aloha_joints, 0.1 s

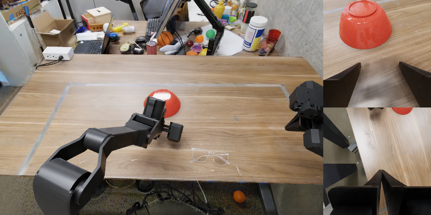R joints -17 100 105 -86 -22 -89, 342 -290 224, 24 32 -92, 94 -31 13, 0. L joints -23 121 74 2 -4 -4, 499 50 27, 68 -21 -70, -30 -95 0, 73. Camera 21 38 641, 68 1 -73, 1 -100 0
[-0.406, 2.117, 1.292, 0.042, -0.074, -0.069, 0.85, -0.296, 1.753, 1.829, -1.508, -0.378, -1.551, 0.00]

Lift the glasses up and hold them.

[-0.444, 2.031, 1.318, -0.101, -0.099, -0.015, 0.69, -0.296, 1.753, 1.829, -1.508, -0.378, -1.551, 0.00]
